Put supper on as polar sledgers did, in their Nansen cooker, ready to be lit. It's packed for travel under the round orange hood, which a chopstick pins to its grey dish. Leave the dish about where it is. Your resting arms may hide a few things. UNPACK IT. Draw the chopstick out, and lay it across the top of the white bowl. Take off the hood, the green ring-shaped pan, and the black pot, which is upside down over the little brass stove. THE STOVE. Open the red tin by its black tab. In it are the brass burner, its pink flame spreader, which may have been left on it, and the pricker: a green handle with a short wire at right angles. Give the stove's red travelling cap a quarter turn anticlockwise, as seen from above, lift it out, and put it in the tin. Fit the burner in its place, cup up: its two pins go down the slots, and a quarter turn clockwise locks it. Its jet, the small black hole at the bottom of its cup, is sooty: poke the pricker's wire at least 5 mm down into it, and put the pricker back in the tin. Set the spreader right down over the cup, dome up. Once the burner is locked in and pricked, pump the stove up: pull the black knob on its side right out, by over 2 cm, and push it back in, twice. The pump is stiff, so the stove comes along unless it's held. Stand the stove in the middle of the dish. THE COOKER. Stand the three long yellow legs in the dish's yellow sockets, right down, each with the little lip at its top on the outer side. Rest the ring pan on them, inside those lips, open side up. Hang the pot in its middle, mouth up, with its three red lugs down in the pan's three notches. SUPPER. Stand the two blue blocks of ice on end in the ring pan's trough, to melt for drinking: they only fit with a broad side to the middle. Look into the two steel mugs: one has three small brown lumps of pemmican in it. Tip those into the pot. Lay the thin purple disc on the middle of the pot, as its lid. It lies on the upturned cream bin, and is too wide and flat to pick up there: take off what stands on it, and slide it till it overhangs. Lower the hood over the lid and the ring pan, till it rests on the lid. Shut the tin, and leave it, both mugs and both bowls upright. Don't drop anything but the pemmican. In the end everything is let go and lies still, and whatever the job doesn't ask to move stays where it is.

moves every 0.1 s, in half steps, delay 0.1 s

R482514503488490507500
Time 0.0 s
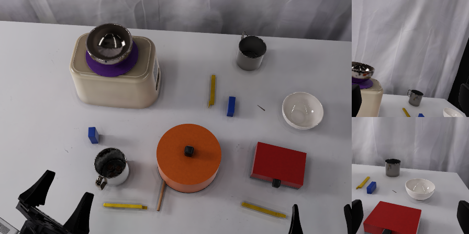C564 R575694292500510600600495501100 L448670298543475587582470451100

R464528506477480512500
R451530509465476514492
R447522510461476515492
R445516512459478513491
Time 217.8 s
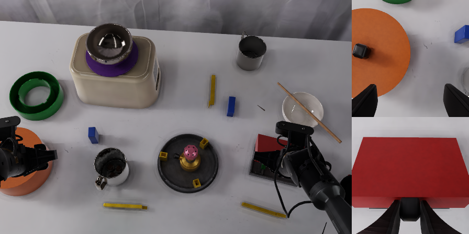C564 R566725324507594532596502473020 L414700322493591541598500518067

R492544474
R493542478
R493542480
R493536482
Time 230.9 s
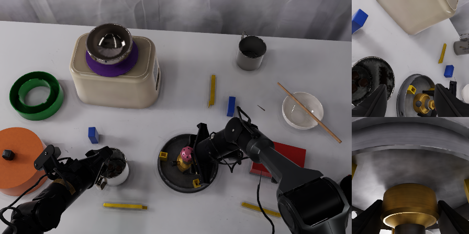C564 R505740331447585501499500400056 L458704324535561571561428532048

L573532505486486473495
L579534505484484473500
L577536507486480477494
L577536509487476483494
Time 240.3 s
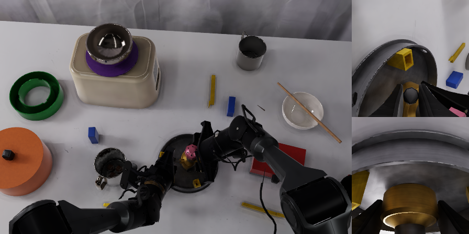C564 R508740333447585502500502400056 L495733331525565572526424560015

R479500487 L510516503
R479500487 L506514504
R479500487 L506516504
R479500487 L508516503
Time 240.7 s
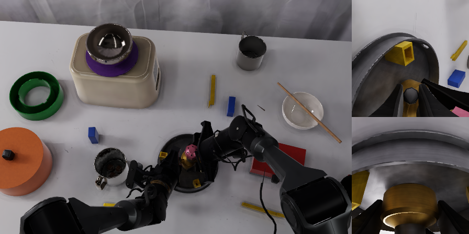C564 R508740333447585502500502400056 L498735332524565572526424560015

R483500489 L508516503
R483500489 L510516503
R483500489 L510518503
R483500489 L510518499
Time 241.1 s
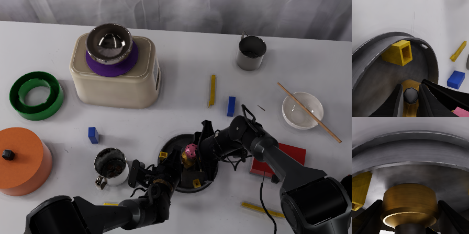C564 R509740334448585504497503400056 L498735333523564573526424559015

R483500485 L510518495
R481500483496496502490 L508518493
R481502483496494502490 L508516493
R481500483496494502490 L508516493
R481500483496494502490 L508518493
R481500483496494502490 L508518493
R481500483496494502490 L508516493
R481500483496494502490 L508518493
R483500483496494502490 L508518493
R483500483496494502490 L508518493
R483500485496494502490 L508516493
R483500485496494502490 L508516493
R483500485496494502490 L508518493
R485500485496496502490 L510518493
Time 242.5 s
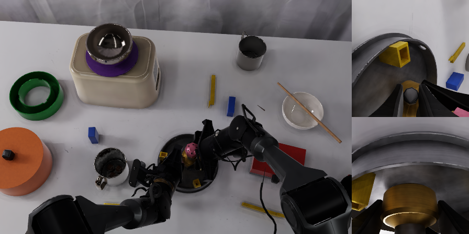C564 R509740334448585504497503400056 L498735334522564574525423559015

R483500485496496502490 L508516493
R483500485496496502490 L508516493
R485500485496494502490 L509518491
R485500485496494502490 L510518493
R483500485496494502490 L495510488
R483500485496496502490 L481502483
R485500485496496502490 L469496480
R489500485 L460490479
R497500492 L463484481
R508500499 L467480484
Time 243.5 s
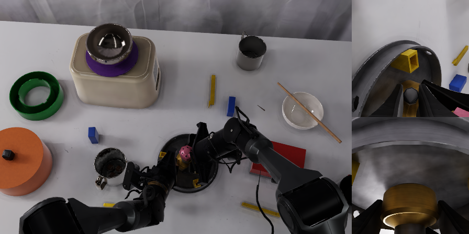C564 R504740331447585501498500400056 L493735330522566571526425561015

R519500507 L471476490
R523502510 L480478495
R525502512 L482480497
R525502514 L482480499
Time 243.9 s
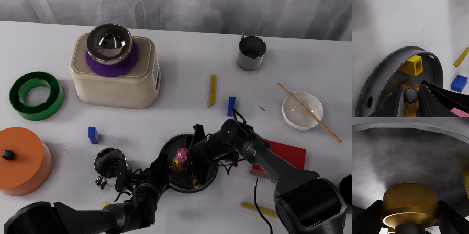C564 R503739330447585500499499400056 L490733329523567571526426562015

R525502514 L482478497
R525502514 L480478497
R525500514 L480478497
R525500514 L484480499
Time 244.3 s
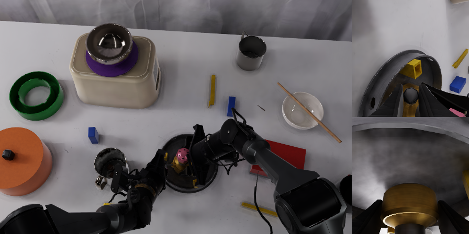C564 R503739330447585500499499400056 L488732328523567571526426562015

R523502512 L490484501
R523502514 L490486503
R523502516 L490486503
R525502516 L490486503
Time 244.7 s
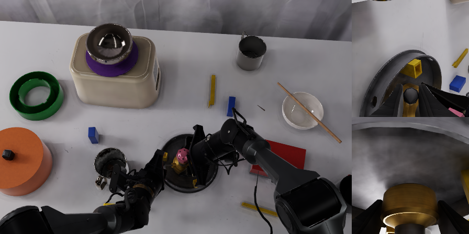C564 R503739330446584499500499400056 L488731328523568570526426562015

R525502516 L490486505
R525502516 L490486505
R525502516 L490486503
R525502516 L490486503
R523502514 L490486505
R521502515 L490486505
R519502513 L488488505
R517502513 L486488505506498502490
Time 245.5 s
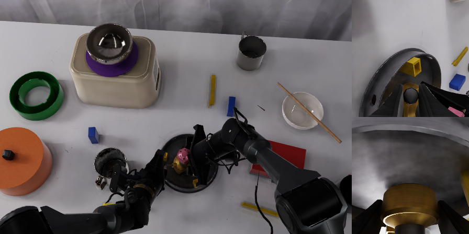C564 R503739330446584499501499400056 L488731327524568570527426562015

R517502511 L486488505506498502490
R517502511 L486488505506498502490
R517502511 L486488505506498502490
R517502513 L486488505506498502490
R517502511 L486488505506498502490
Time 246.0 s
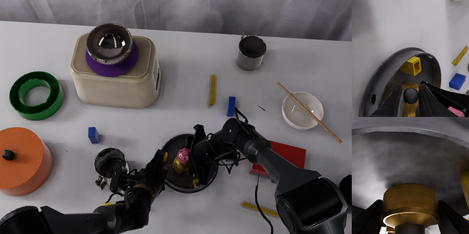C564 R503739330446584499501499400056 L488731327524567570527426562015

R515502511 L484488505506498502490
R515502511 L484488505506498502490
R515504511 L486488505506496502490
R515504511 L486490505504496502490
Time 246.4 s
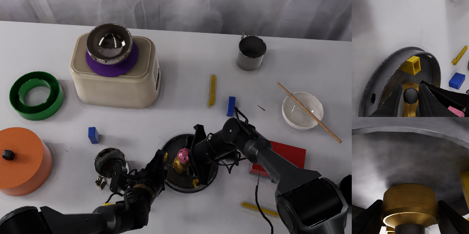C564 R503739330446584499501499400056 L488731327525567570527426562015

R515504511 L484490505504496502490
R515504511 L486490505506498504490
R515504511 L501498510506498502490
R515504511 L513504513506498502490
R515504511 L525512516506496502490
R507502508 L529516518504496502490
R496500502 L517512515
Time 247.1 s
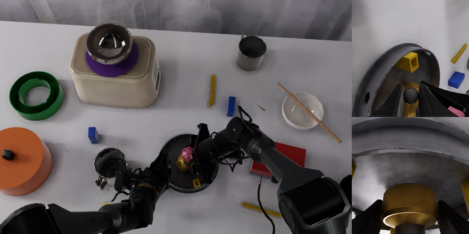C564 R507740332447585501500501400056 L492732330525566571526425560015

R488498495 L519516511
R481498489 L521520507
R479500487 L524524506
R479500485 L516520503
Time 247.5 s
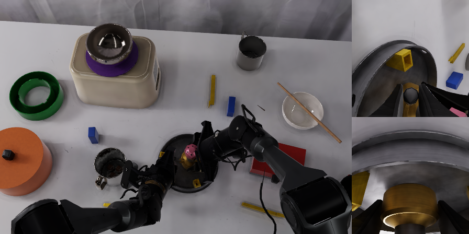C564 R508740333448585502498501400056 L495733332524565572526424560015

R479498485 L514518501
R477500486 L512518501
R479500485 L514518501
R479500485 L516520503
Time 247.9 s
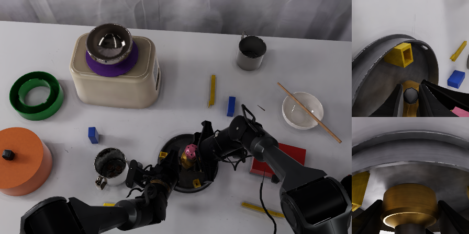C564 R508740333448585502498501400056 L498735332524565572526424560015

R477498486 L516520503
R477500486 L512518501
R475500482496496502490 L508518497
R473500480496494502490 L506518496
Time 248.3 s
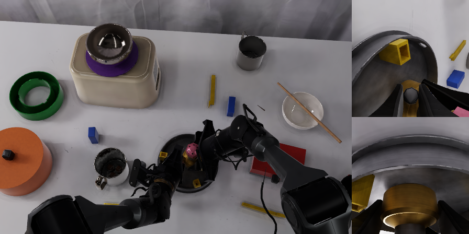C564 R509740334448585503497502400056 L499735333524564573526424559015

R470500478496494502490 L506518494
R470500478496494502490 L506518494
R470500478494494504490 L504516494
R470500478494494504490 L504516494
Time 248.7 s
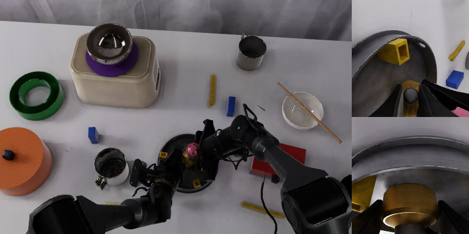C564 R509740334448585504497503400056 L499735334523564573526423559015

R470500476494494504490 L503516492
R468500476494494504490 L503516492
R468500476494494504490 L503516492
R468500476494494504490 L503516492
R468500476494494504490 L503516492
R468500476494494504490 L503516492
R473500480496494502490 L503516492
R475500482496496502490 L503516492
R475500482496496502490 L503516492
R475500482496496502490 L503516492
R475500482496496502490 L503516492
R475500482496496502490 L503516492
R475500484496496502490 L503516492
R475500484496496502490 L501516492
R477500484496496502490 L501516492
R477500484496496502490 L503516492
R475500484496496502490 L503516492
R475500484496496502490 L501516492
R475500484496496502490 L487506487
R477500484496496502490 L471498482
R477500484496496502490 L473500484
